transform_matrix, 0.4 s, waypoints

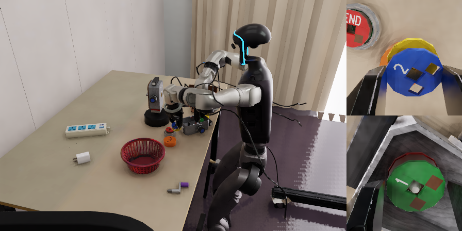R 222 -3 48, -2 -1 -100, 20 98 -1, 45. L 279 155 98, -4 -22 -98, -88 48 -7, 38. Camera -97 1120 756, 32 -80 -51, -93 -37 0
right matrix: -0.980 0.197 -0.016 0.222 0.197 0.980 -0.009 -0.003 0.014 -0.012 -1.000 0.048; gripper: 0.045
left matrix: -0.482 -0.875 -0.037 0.279 -0.852 0.478 -0.215 0.155 0.206 -0.072 -0.976 0.098; gripper: 0.038

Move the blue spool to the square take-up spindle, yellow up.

right matrix: -0.962 0.262 -0.077 0.234 0.230 0.930 0.288 -0.022 0.148 0.259 -0.955 0.175
left matrix: -0.462 -0.869 -0.178 0.279 -0.659 0.471 -0.587 0.053 0.594 -0.153 -0.790 0.110; gripper: 0.000
